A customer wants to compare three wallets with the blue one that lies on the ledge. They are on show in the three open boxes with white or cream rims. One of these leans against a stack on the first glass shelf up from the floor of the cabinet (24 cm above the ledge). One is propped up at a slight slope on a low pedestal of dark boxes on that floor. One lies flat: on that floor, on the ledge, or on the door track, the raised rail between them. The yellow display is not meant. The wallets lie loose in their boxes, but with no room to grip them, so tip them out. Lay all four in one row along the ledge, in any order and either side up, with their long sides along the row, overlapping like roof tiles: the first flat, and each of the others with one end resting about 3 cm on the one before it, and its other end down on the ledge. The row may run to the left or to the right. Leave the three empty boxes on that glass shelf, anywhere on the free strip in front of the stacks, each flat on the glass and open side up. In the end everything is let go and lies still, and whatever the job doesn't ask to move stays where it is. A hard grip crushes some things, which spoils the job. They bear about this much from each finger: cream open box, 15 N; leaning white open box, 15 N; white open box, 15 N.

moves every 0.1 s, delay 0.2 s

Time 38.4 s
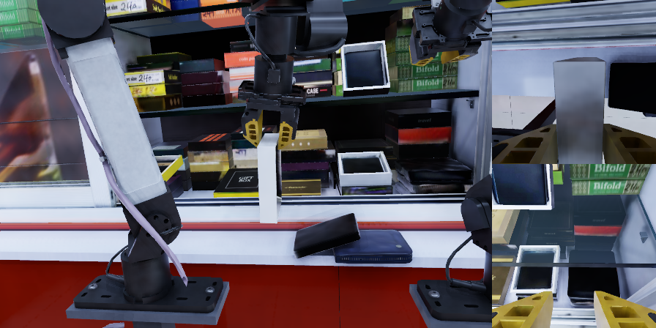C513 R583494402514550586599499484028 L511523389491595530598514483027

L492504496495501505500
L492504496496501505500
L492504497496501505500
L492504497496501505500
L492503497496501505500
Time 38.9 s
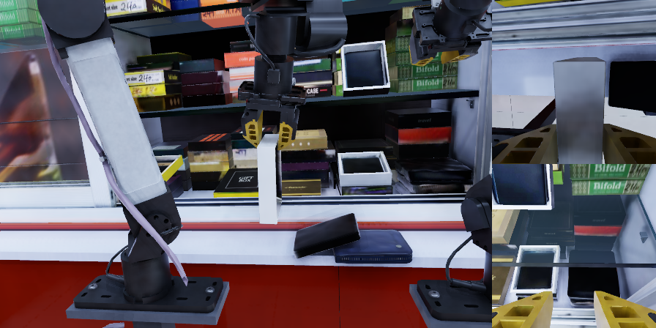C513 R583494402514550586599499484028 L511523389491595530597514483027

L492503497496500505500
L492503497496500505500
L492503497496500505500
L492503497496500505500
L492503497496500505500
L493503497496501505500
L495503497497501504500
L497502498498501503500
L498501499
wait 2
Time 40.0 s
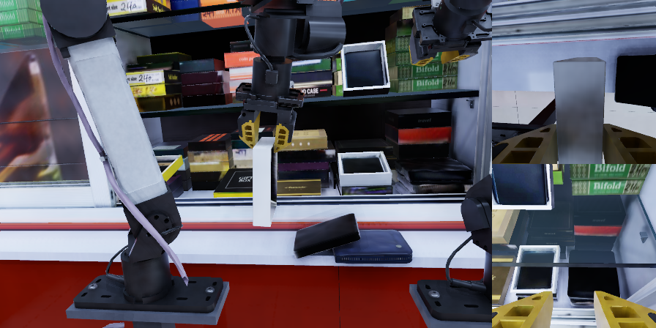C513 R583494402514550586599499484028 L509524389488596527597517482027

hold
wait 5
L507499500500499498500
L513499499500499496500
L527497497500499494500
L539493496500499491500
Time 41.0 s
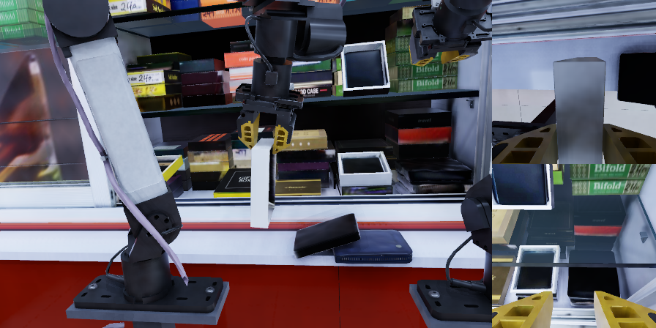C513 R583494402514550586599499484028 L509525388486596526596519481027

L550491495500498488500
L553492494500498487500
L554492494500498487500
L554492494500498486500
L542493495500498488500
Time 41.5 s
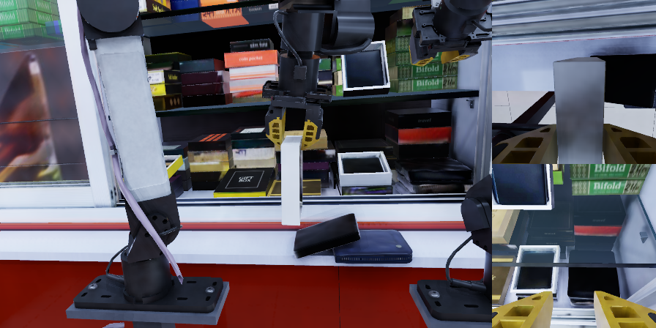C513 R583494402514550586599499484028 L522523387492597524597513480027

L542494495499498486500
L545494494499498483500
L545494494499499483500
L545497493499499481500
L544498494498499479500
